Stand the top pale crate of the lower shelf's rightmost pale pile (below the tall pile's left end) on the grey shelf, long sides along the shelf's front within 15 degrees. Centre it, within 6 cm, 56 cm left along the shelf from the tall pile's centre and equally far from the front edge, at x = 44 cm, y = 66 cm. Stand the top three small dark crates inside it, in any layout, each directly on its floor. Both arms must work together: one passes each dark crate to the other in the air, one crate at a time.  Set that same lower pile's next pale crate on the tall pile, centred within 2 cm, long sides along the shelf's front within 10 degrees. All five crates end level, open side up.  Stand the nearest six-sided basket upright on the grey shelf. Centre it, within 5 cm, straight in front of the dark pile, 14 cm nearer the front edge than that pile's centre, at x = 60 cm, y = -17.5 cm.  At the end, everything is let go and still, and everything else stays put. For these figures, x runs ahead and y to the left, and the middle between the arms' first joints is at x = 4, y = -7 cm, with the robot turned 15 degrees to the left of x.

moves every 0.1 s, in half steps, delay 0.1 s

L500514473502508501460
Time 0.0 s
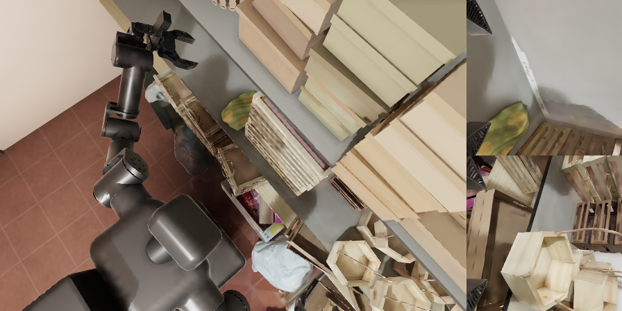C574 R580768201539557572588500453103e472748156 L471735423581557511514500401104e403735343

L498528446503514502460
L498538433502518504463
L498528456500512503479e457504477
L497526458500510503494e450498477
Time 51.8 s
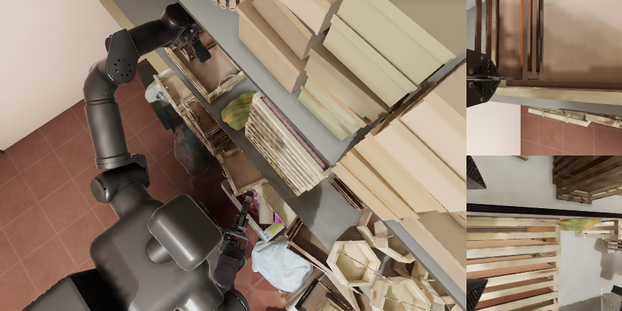C574 R521774296535498594499400498103e498750154 L446750446473590534421500438003e419663356

L461536535
L477544518
L491550506
L493550500
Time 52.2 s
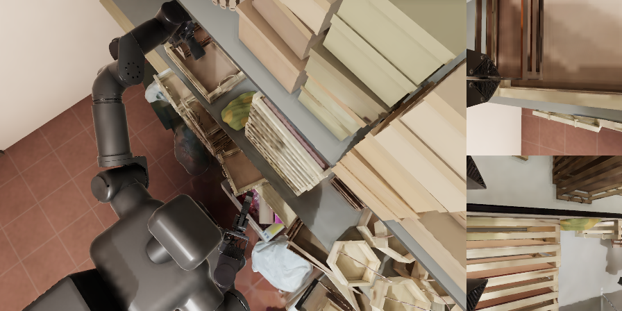C574 R521774296535498594499400498103e498750154 L441757452473590534422500438003e421670359

L494540501
L496530502
L496524502
L497516500
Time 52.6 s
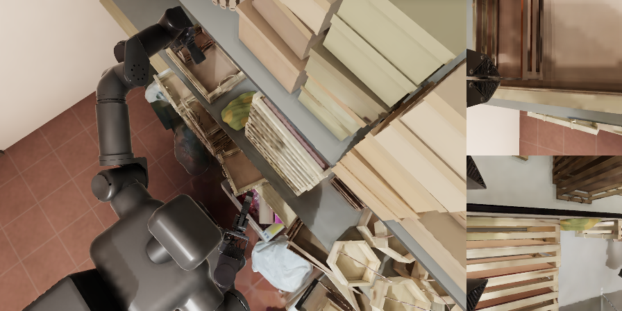C574 R521774296535498594499400498103e498750154 L440764453473590534422500437003e423674360

L496512502
L496512505
L495512506
L495512506
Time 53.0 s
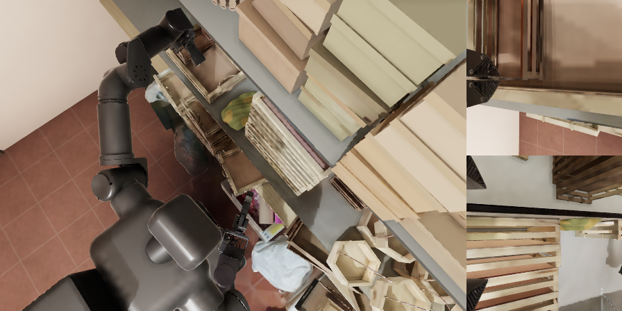C574 R521774296535498594499400498103e498750154 L439767453473590534422500437003e423676360

L495512506
L496510505
L498506503
L500502500
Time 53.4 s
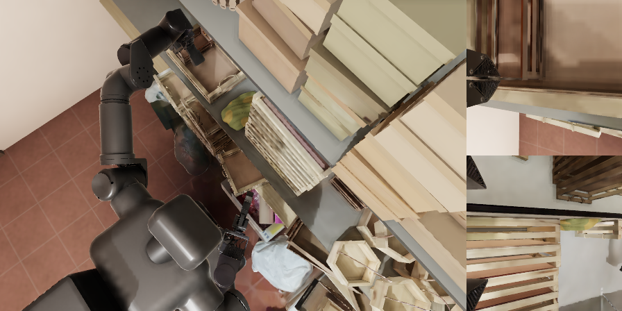C574 R521774296535498594499400498103e498750154 L438769454472590534422500437003e424678360

hold
hold
hold
hold
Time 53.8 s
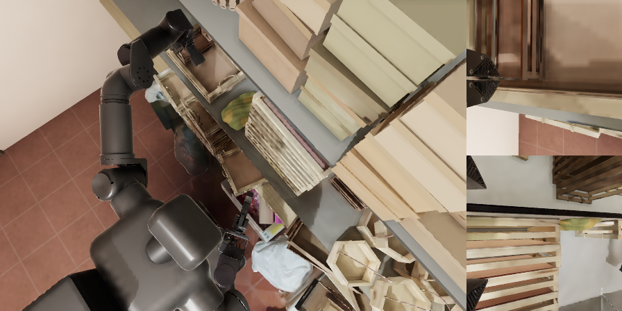C574 R521774296535498594499400498103e498750154 L439769454473590534422500437003e424678360

hold
L497500500500500500515
L497500500500500500515
L500500500500500500512
L500500500500500500505
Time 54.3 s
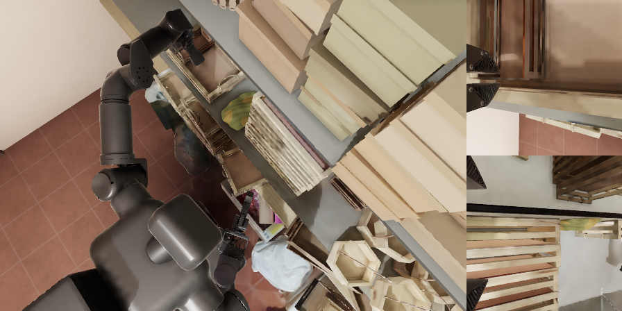C574 R521774296535498594499400498103e498750154 L438769454473590534422500437014e424678360

hold
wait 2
L500470500
L500440500
L488426466501500498531
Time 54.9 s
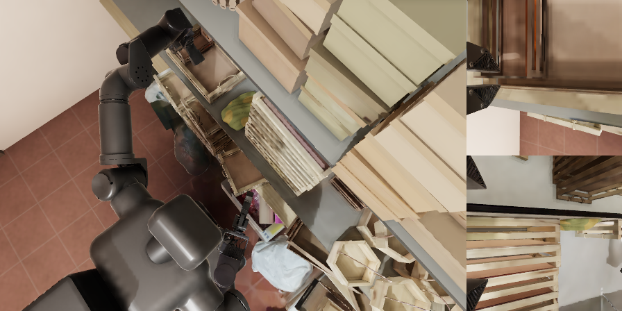C574 R521774296535498594499400498103e498750154 L438765454472590534422499437016e422675360

L474430428501500498531
L474432405499500494523
L477424408500500493508
L490450447
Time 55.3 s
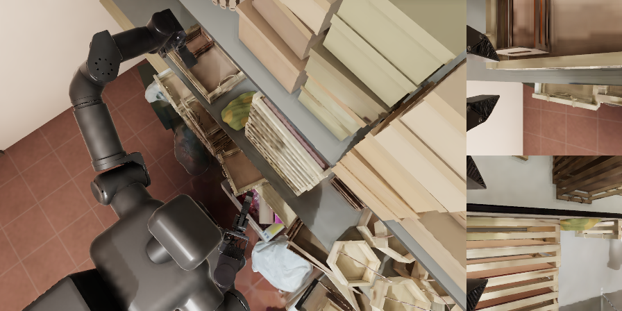C574 R521774296535498594499400498103e498750154 L431753440470589533422498437045e407662354

L505474486
L503494500
hold
hold
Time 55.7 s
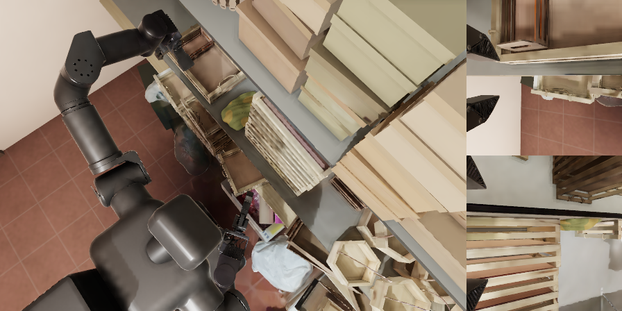C574 R521774296535498594499400498103e498750153 L431749435473590534422500437046e399658351

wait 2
R528490493498506496500e508496496
R598462476490518483500e531486486
R676412452484530471500e562472474
R715356434486540465500e581458469
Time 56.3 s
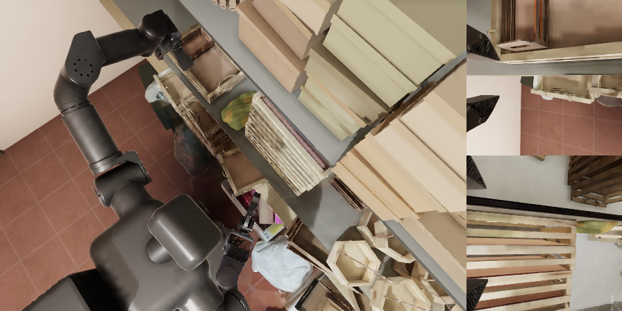C574 R534770292543501590492400504103e502748152 L431749435473590534422500437046e399658351

R699318425492540464500e583452470
R646322432500532470500e570452477
R583372453503520480500e546466485
R530442480502508491500e519486494
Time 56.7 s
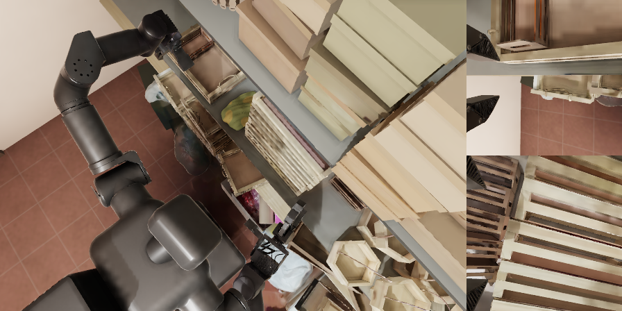C574 R569739279564494577474404514103e515740147 L431749435473590534422500437046e399658351

R505486496
hold
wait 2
R510496500502502501500e501506506
R529486502502510501500e504516518
